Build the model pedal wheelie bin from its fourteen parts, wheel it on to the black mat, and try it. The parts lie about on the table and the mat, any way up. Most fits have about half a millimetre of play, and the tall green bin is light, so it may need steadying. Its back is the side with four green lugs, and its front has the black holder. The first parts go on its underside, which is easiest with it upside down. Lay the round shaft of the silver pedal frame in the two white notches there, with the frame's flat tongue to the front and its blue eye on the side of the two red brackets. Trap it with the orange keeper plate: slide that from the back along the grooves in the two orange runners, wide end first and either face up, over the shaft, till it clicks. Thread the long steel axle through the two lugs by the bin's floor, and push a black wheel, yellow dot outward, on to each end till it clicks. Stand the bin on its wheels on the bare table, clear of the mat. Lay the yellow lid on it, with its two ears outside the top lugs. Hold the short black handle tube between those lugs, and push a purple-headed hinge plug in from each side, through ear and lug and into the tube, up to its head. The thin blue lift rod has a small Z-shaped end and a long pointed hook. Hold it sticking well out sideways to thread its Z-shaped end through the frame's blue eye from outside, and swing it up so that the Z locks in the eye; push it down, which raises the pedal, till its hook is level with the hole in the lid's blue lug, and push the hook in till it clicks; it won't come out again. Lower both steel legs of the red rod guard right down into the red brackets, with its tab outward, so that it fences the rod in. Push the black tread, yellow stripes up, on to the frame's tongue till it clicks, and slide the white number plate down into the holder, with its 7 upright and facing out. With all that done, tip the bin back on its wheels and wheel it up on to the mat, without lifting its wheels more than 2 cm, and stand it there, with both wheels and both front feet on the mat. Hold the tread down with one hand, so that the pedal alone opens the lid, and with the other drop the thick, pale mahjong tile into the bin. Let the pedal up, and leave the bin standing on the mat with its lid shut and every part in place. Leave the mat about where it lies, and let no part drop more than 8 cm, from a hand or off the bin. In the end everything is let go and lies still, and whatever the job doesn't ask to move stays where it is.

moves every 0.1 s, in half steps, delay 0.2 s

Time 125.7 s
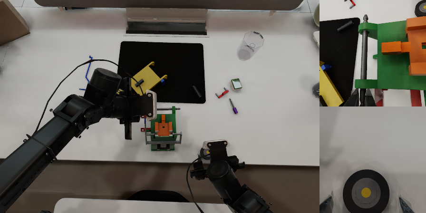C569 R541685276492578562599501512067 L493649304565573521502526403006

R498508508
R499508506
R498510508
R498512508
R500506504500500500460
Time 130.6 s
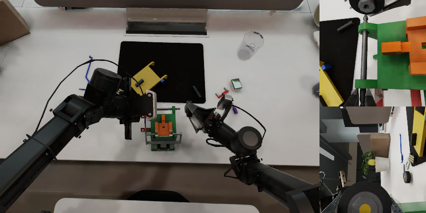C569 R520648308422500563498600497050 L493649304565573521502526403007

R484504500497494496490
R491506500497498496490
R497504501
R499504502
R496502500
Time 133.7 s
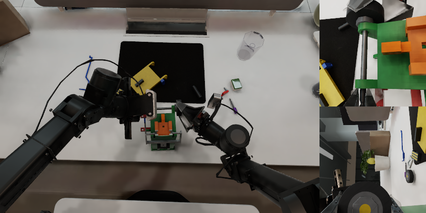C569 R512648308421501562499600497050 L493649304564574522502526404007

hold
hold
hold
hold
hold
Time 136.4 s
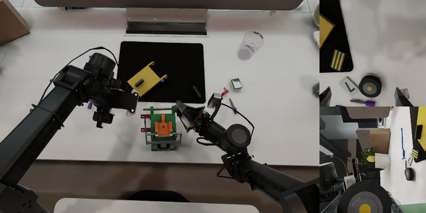C569 R512648308420501561499600497050 L460666315504599515476515404067

L441554516493514544500
L450542514495510536500
L463520510498504524500
L472508505499500518500
L477500501500498513500
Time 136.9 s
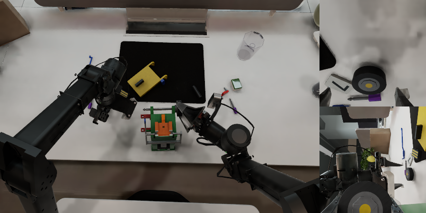C569 R512648308420501561499600497050 L452678319482598511462503407067

L476500498500498513500
L474502497498498512500
L474502497498498512500
L481502497497500510500
L489500499
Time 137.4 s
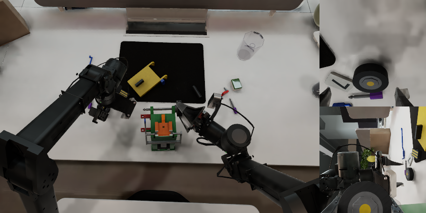C569 R512648308420501561499600497050 L450678319478597511462502407067

L494500499
hold
hold
hold
hold
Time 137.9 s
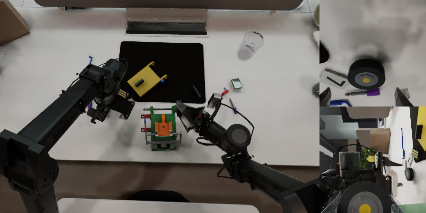C569 R512648308420501561499600497050 L449678319476596510462501407067

hold
L495516502
L492528502
L493528505
L496524507
L499520506
L498520504501498498500
L498518504
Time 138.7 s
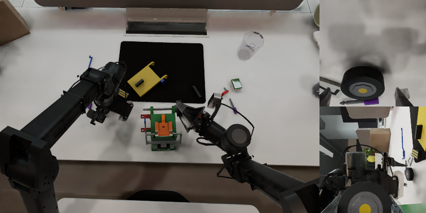C569 R512648308420501561499600497050 L447684319475596510462500407067

L500512504
L500512504
L500514504
L501516503
L501510503501500498460
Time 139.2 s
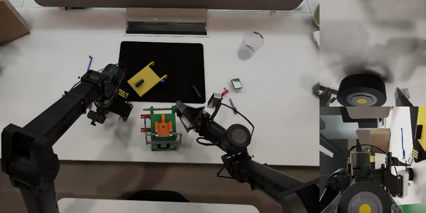C569 R512648308420501561499600497050 L446687319475596510463500407067

L504504502501500498460
L504502502501500498460
L504502502501500498460
L504502502501500498460
L504502502501500498460
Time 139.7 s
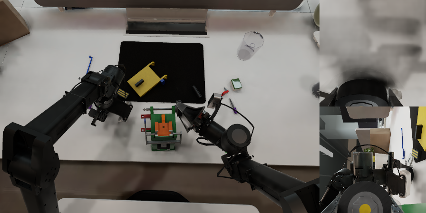C569 R512648308420501561499600497050 L446688319475596510463500407050

L504502502
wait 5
L502474501500500496490
L500446500499500493490
L495418497499496472490
L488404493499492456490
L491406491501492444490
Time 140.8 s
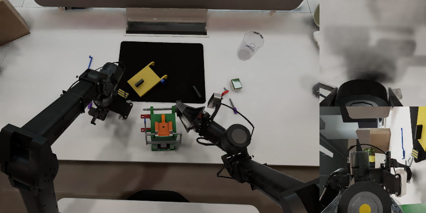C569 R512648308420501561499600497050 L447681320483598510464503407050

L503412486505494439490
L519416478509496437490
L527420478513494434490
L541426479517496434490
L551430477519498435490
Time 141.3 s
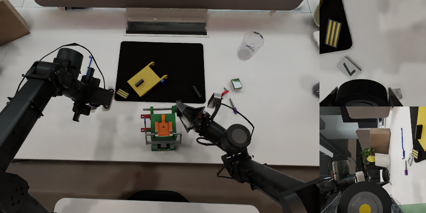C569 R512648308420501561499600497050 L448663318529594516478523405050

L564442473517500434490
L571450470516500432490
L581464464514506431490
L588470463514510431490
L589476469513518434490
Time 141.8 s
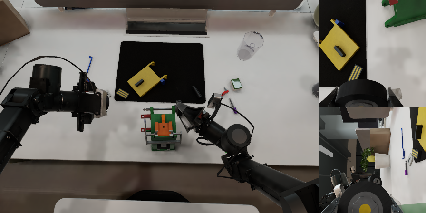C569 R512648308420501561499600497050 L461654310570566527496541409050

L589476470512524439490
L574474481512524448490
L560476489511524458490
L548478499509516475490
L542484502505508487490
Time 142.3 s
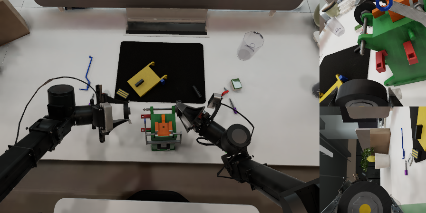C569 R512648308420501561499600497050 L479652304594528518502548412050

L524488502
L510494503
L501496503
L500496504
L500496504
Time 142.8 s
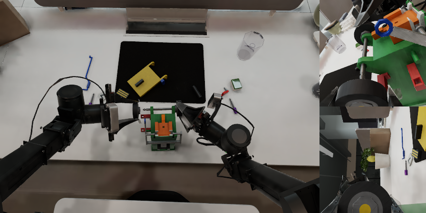C569 R512648308420501561499600497050 L484650304597522514502550414050

L500496504
L501496503
hold
hold
hold
hold
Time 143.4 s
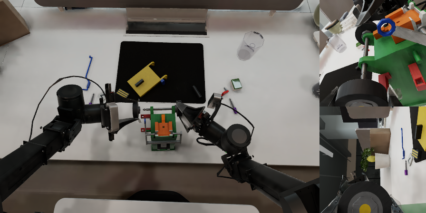C569 R512648308420501561499600497050 L484650304596522515502550413050

L506500501
L512500504
L512500504
L505500503
hold
L504502502
L506502501
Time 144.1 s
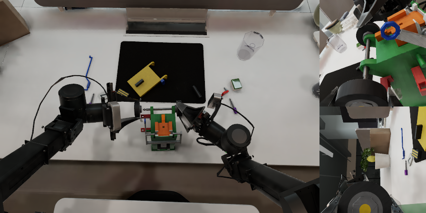C569 R512648308420501561499600497050 L486650305596522515502550413050

L506502501
L506502501
L506502501
L508502502
L511500501
L512502502
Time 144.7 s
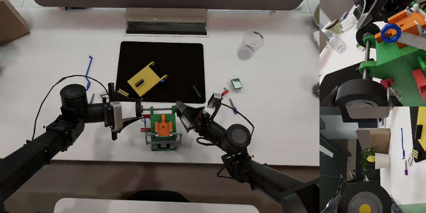C569 R512648308420501561499600497050 L487650305596522515502550413050

L508502502
L505500503
hold
hold
hold
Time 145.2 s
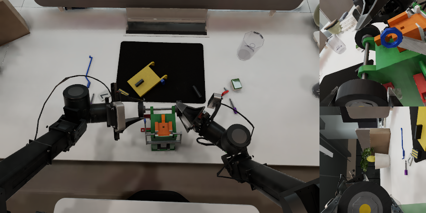C569 R512648308420501561499600497050 L489650304596522515502549413050

hold
L508500502502502501490
L513500500
L512500499
R501500503500502500490 L512500499
R502498505 L513500500
R500500504 L512500499
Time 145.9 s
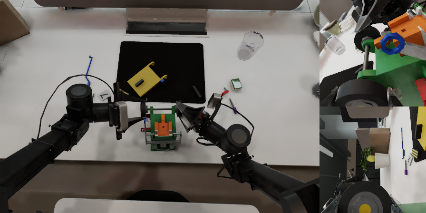C569 R512648308420501560499600497050 L491650305596523515501550413050

R498500504 L506500501
R498500504 L506500501
R498500504 L506500501
R496500503 L505500498
R496500503 L505500498
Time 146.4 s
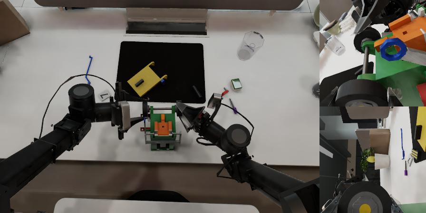C569 R512648308421501561499600497050 L492650305596523515502550413050

R497500501 L502500496
R499500497 L499500493
L498500495
R501498498 L498500495
R501500498 L498500495
L498500495
L498500495
L497500496
L497500496
L499500497
